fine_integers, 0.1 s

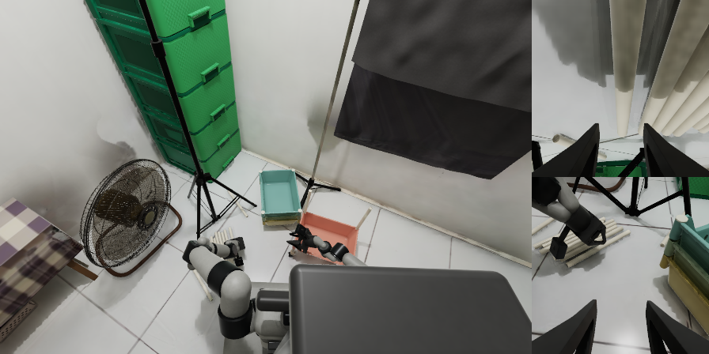R 379 -37 243, 30 83 -47, 94 -34 0, 39. L 420 263 51, 47 18 -87, -35 94 0, 35. Camera -116 65 1346, 62 2 -78, 4 -100 0
37877,-3668,24327,-18648,-13054,-11273,3919,41975,26332,5128,-4712,25795,1278,3478

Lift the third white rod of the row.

37873,-3668,24323,-18648,-13053,-11272,4002,42212,26351,3766,-4695,25907,1328,3403
